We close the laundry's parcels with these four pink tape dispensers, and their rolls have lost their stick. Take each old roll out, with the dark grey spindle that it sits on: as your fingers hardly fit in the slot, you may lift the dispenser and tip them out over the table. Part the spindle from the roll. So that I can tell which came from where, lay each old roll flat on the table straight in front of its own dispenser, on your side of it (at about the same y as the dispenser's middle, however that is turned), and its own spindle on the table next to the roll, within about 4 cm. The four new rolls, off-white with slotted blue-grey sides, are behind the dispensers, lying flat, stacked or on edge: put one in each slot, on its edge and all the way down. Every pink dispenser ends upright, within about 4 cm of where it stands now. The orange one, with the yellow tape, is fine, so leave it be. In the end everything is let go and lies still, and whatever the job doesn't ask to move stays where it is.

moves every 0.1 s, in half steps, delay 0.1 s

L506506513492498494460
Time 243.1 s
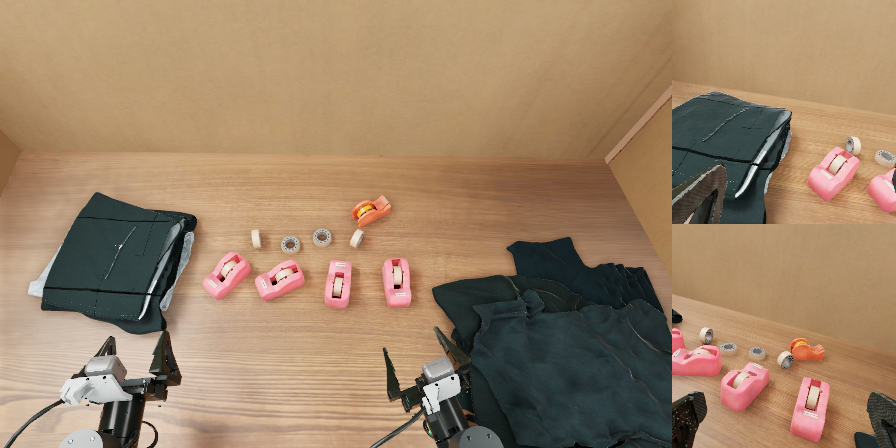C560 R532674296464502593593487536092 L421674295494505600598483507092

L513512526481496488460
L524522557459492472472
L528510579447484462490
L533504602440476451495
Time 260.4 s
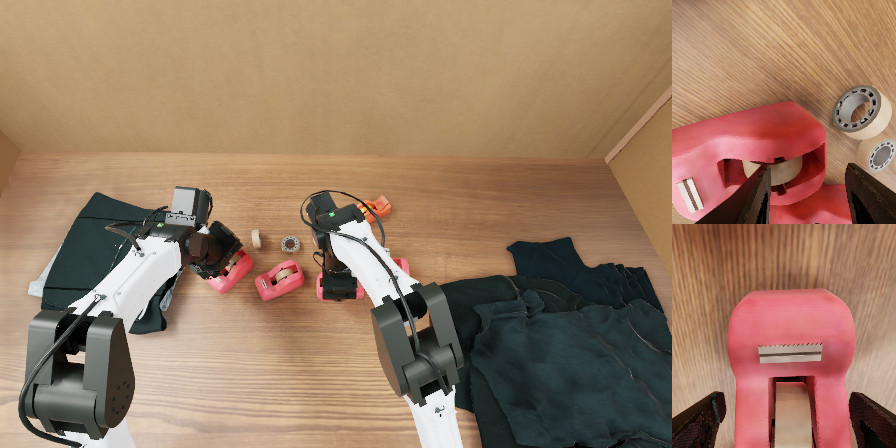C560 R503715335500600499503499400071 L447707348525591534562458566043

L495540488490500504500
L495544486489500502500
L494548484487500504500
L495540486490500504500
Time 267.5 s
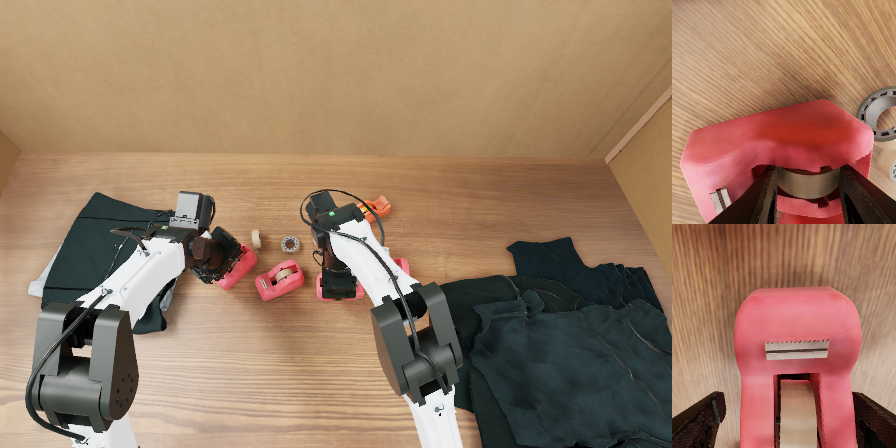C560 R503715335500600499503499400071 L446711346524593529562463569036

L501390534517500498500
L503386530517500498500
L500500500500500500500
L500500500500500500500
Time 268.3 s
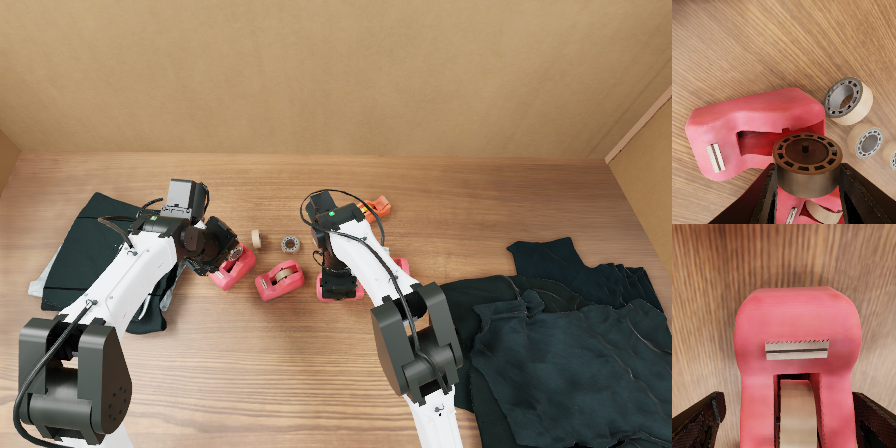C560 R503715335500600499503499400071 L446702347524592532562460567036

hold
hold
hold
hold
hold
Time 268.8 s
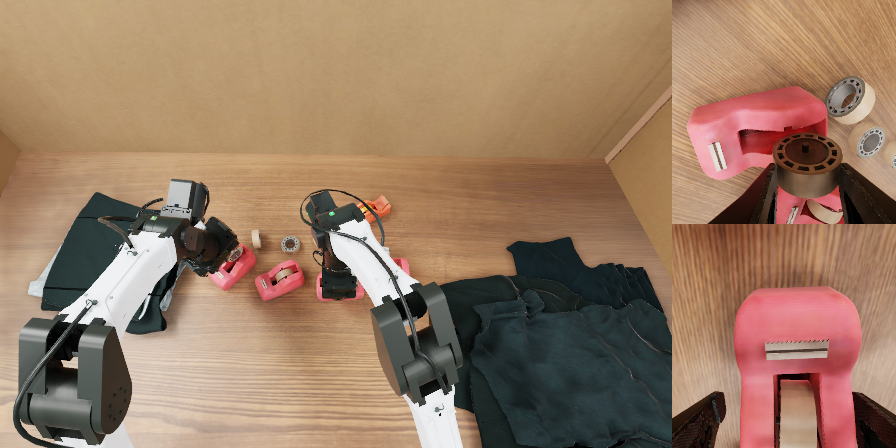C560 R503715335500600499503499400071 L446702346524592531562461568036

L501498504
L501498504
L501498504
L500498506
L500498506
L500498506
L501498504
L501498504
L501498504
L501498504
L500498506
L500498506
L501498504
L501498504
L501498504
L500498503
L500498503
L501498504
L501500504
L501498504
L498500504
L498498504
R495474507505500503500 L501482507504500499500
R492446515512500505500 L502466511507500499500
R491416514518500508500 L501450504508514503500
R492388510522500510500 L500440497507526507500
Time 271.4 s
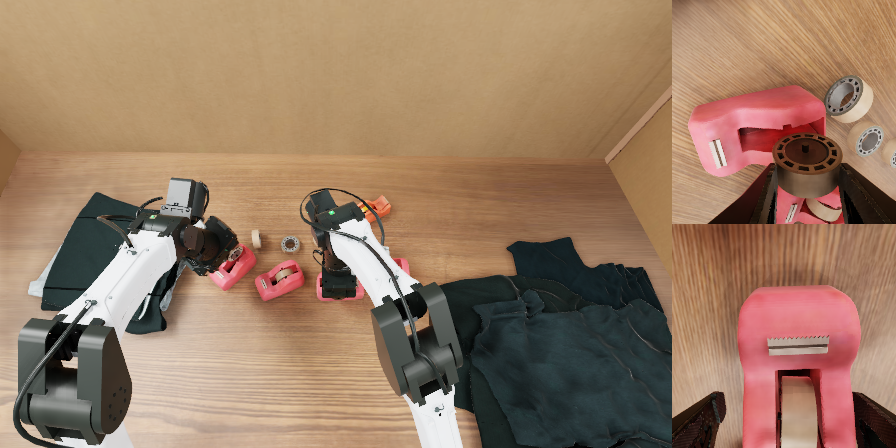C560 R503714336500600500503500400071 L446700346524592530563461567036

R492374510525490510488 L498448477509562516500
R492374512528482507488 L498458464513592523500
R487410530529448496494 L494476449513620529500
R481442541528418486500 L496484445512636532500
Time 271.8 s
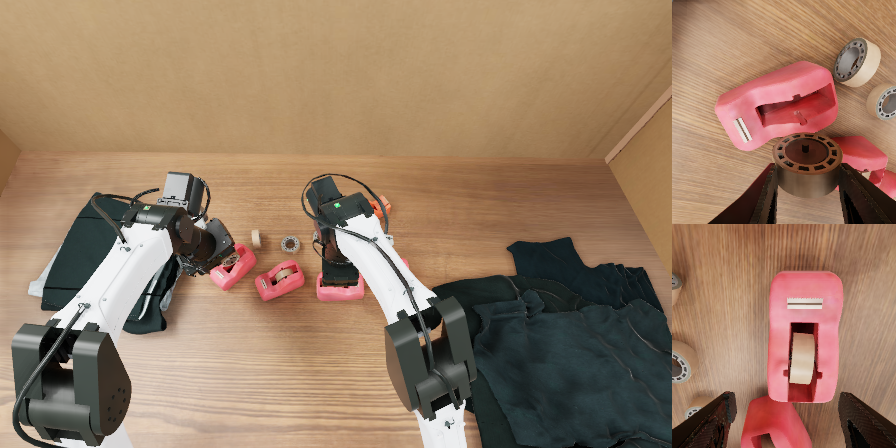C560 R502699338497599510510510401060 L445697338523596518587472541036

R476468554530390476500 L496488442512648532500
R476492560529374469500 L496492439514654533500
R478516563526364463500 L496494439512656535500
R478522563523360460500 L500498431509656535500
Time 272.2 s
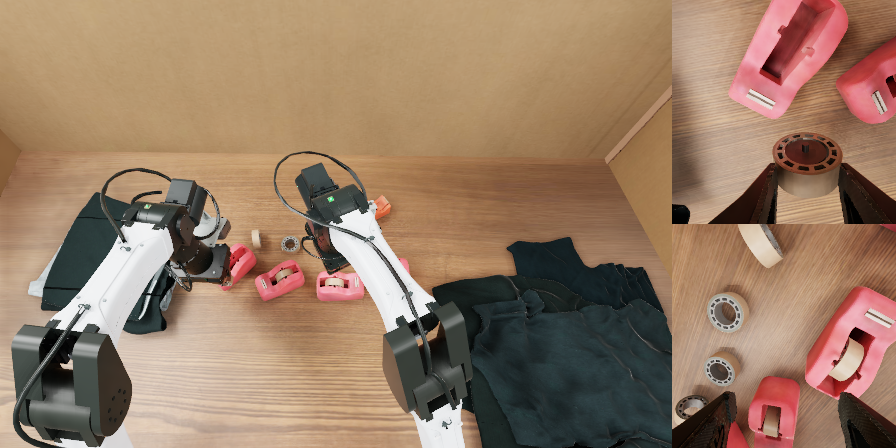C560 R497696348497597525569520430060 L444697327514599503592489463036

R477508567526356460500 L495512432505636533500
R471494572532352463500 L491522439503618530500
R471488572532356466500 L488536457502580520500
R471490566530360468500 L491544475502550511500
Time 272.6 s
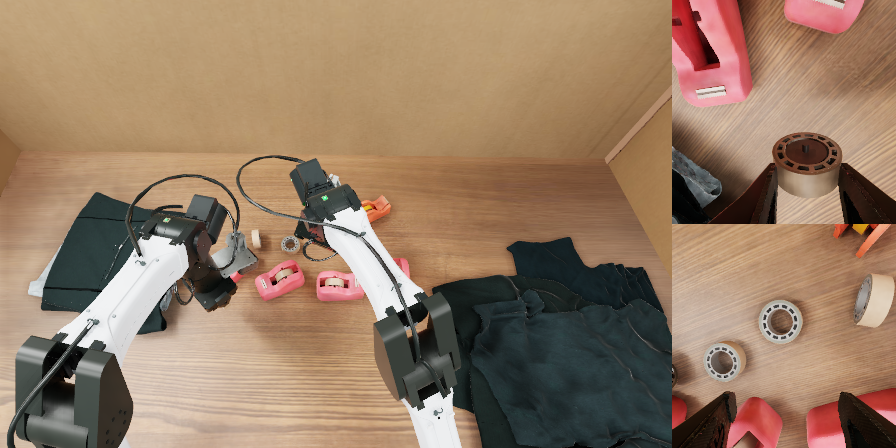C560 R492696359491593537599512495060 L444702319501600499560498420036

R480508553521388476500 L494552487503526506500
R491524541515414481500 L498554489500514503500
R497536524508446490500 L499546487497508503500
R498542515504468496500 L502538487496506501500
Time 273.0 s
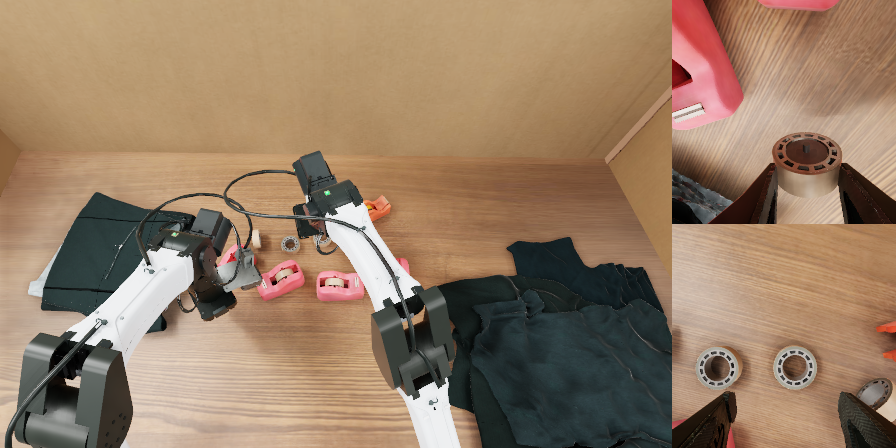C560 R491699366486591540594500533060 L443707319500600502554502416036

R501548504500482500500 L504532486496504501500
R509562495496490501500 L502528485493504501500
R510560491493494501500 L502526485493502501500
R510548491491496502500 L504524486493502501500
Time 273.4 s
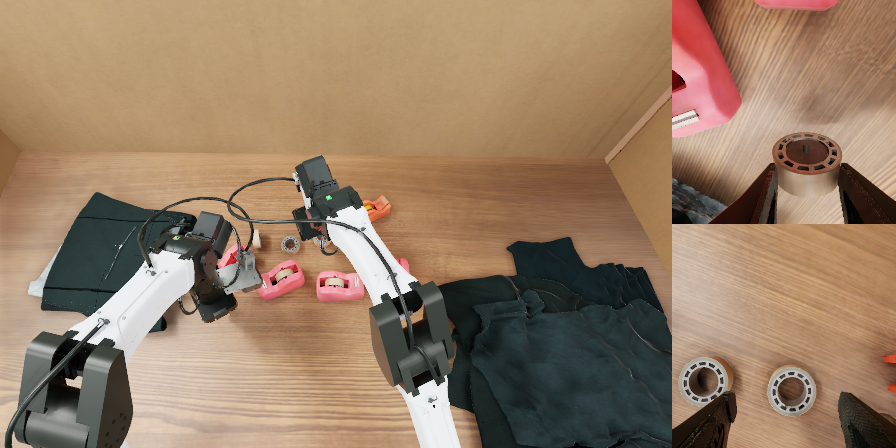C560 R491705367484590542592498539060 L443708319500600502553502415036

R506532492493496504500 L504524486493502501500
R505524493494496503500 L504524486493502501500
R505524493494498503500 L504522486493502501500
R505522493494498503500 L504522486494502500500
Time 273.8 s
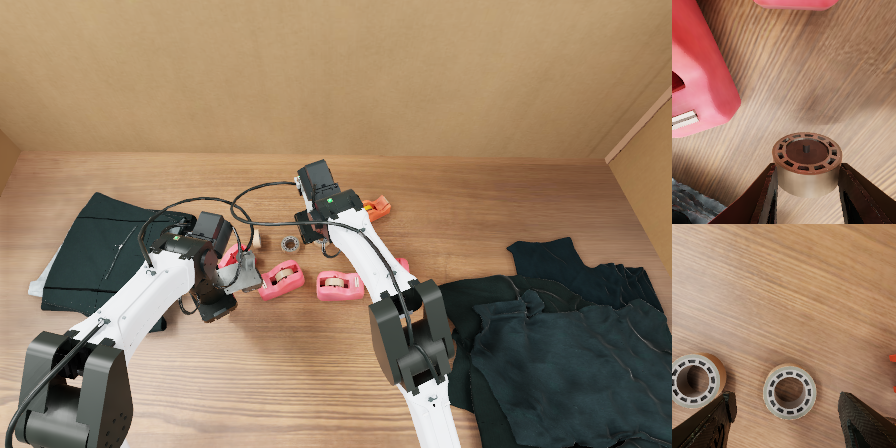C560 R491706367484590541592498540060 L443708319500600502553502415036

R505522493494498503500 L504522486494502500500
R505522493494498503500 L502522485493502501500
R505522493496498504500 L502522487493502501500
R505522493494498503500 L502522487493502501500
R505522490493498504500 L502522487494502500500
R505518493493498504500 L502520487
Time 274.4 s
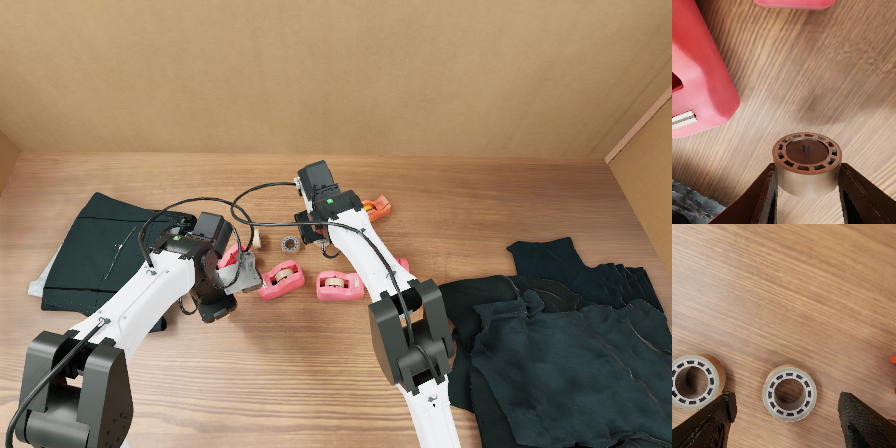C560 R491706367484590541592498540060 L443709319500600502553502415036

R503520492493498504500 L502520487
R505518493494500503500 L502520487
R505516493496500504500 L502520487
R505516493496500504500 L502520487
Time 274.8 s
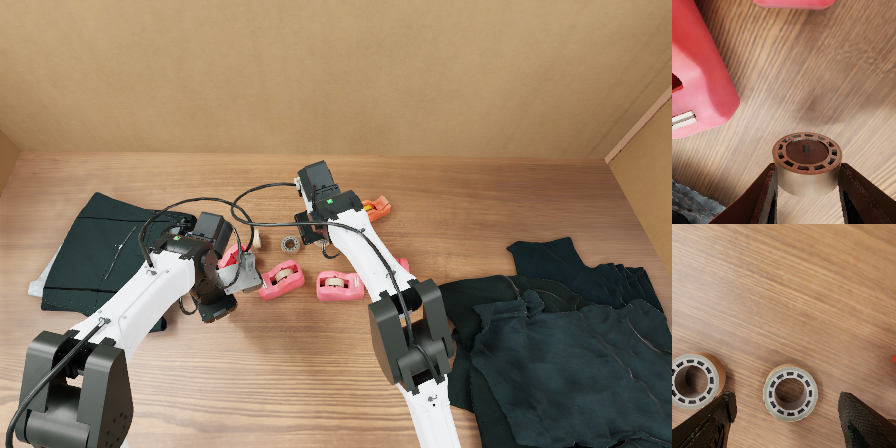C560 R491707367484590541592498540060 L443709319500600502553502415036

R505516493494498503500 L502520487
R505514493496498504500 L502518490
R503514495496500504500 L503514492
R505514493496500504500 L503508495
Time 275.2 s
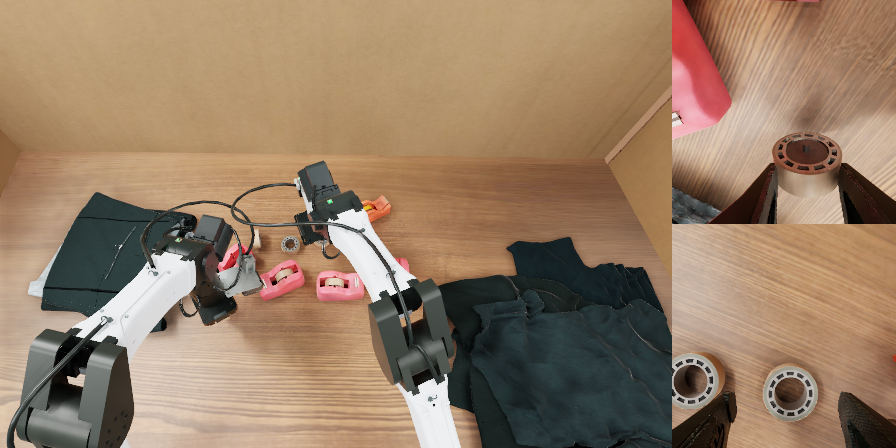C560 R491707367484590541592498540060 L443711317500600500553500415036

R505514493496500504500 L503504497
R505514493496498504500 L503504497
R505514493496498504500 L501504499
R505514493496500504500 L501504499
R505514493496500504500 L503504497
R503514495496500504500 L503504497
R503514495496498504500 L501504499
R509520498494500503500 L501504499503500495500
R511528501493502501500 L500504497508500488500
R513540499492502500500 L499502493513500475500
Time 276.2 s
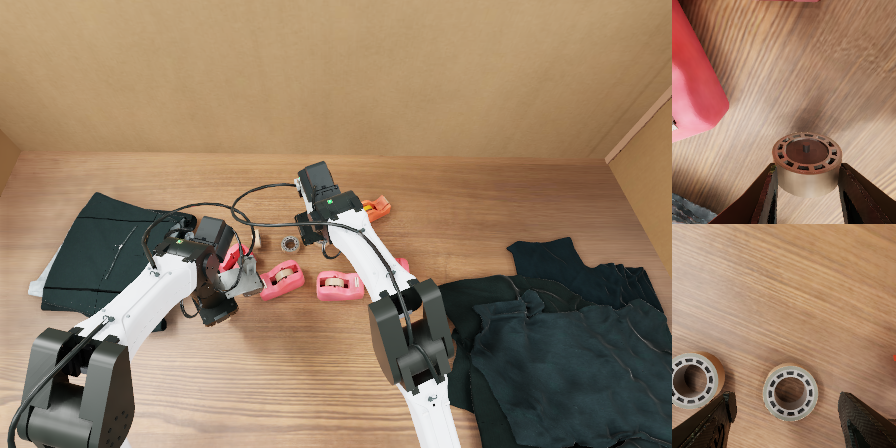C560 R491708367484590540592498540060 L443713317500600501552501415036

R514546498492502500500 L500490494520500463500
R511544498492502500500 L500484497524500455500
R510542496490502501500 L502484493522502453500
R509534498493502501500 L505486493516502464500
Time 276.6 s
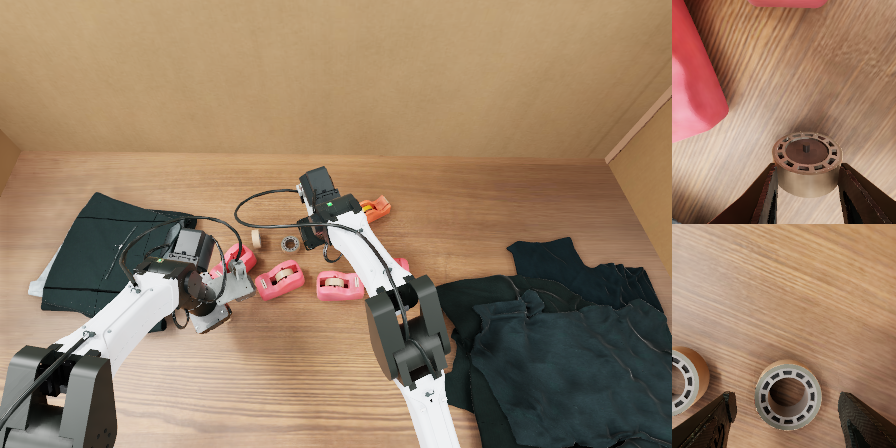C560 R492715366486592536592498540060 L442713317518597514553502415036

R507528499494500503500 L507486493518504463500
R506518500494500503500 L507488493519502459500
R500514497 L508488490519502456500
R495512497 L508488490519504456500
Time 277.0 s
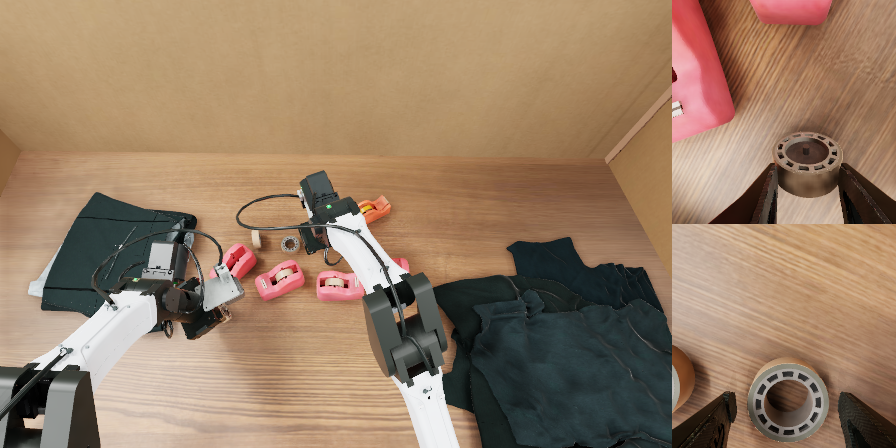C560 R493719365488594533592498540060 L441714317534591524554502416035

R493504501 L513490491518504460500
R493500501 L516492494518504463500
R493500501 L519494494518504463500
R493500501 L519496494518504460500
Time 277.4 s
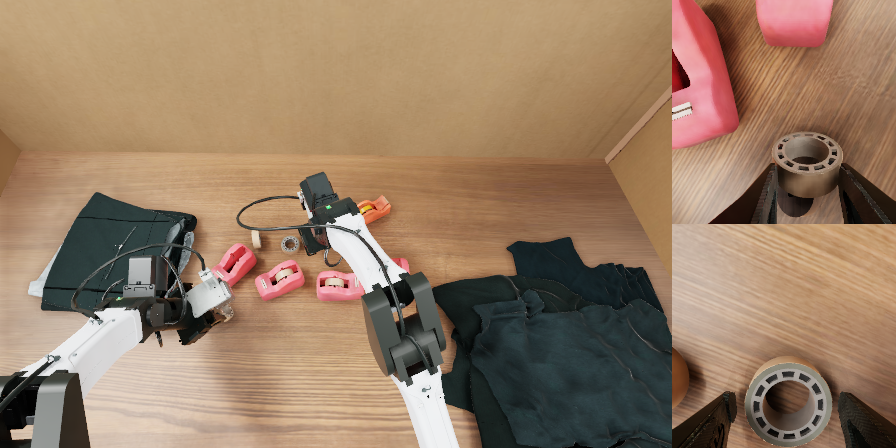C560 R493719365488594533592498540060 L442714318549580534553503415035

R493500501 L517496492513504464500
R493500501 L516496491509504468500
R493500501 L513496494504502475500
R493500501 L509494492501502483500
